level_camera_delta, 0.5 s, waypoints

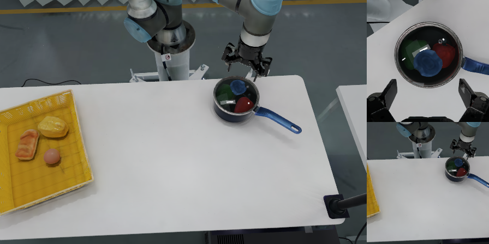R 185 688 517, 0 100 0, 88 0 -47, 88. Camera 895, -1 90 44, 100 1 0

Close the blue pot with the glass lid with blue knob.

done
